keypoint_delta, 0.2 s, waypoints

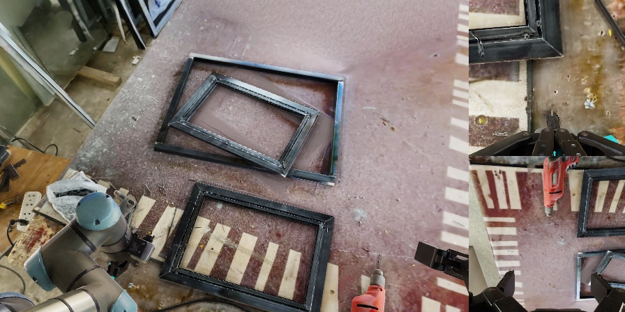R 340 583 186, 16 88 46, -94 0 33, 87. L -267 985 316, 0 100 0, -36 0 -93, 1. Camera 1011, 0 84 54, 100 0 0

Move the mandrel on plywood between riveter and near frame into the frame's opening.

L501480501502501505499501496
